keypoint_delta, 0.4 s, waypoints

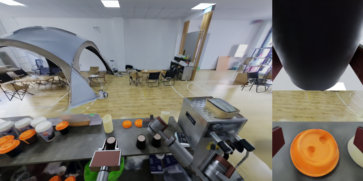R 149 615 643, 19 50 85, 98 -17 -11, 84. L -165 576 401, -4 7 100, -100 -1 -4, 65. Base. Camera 678, 0 44 90, 100 0 0

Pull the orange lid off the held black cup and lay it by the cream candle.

L526511515523493507514491494 B500500501
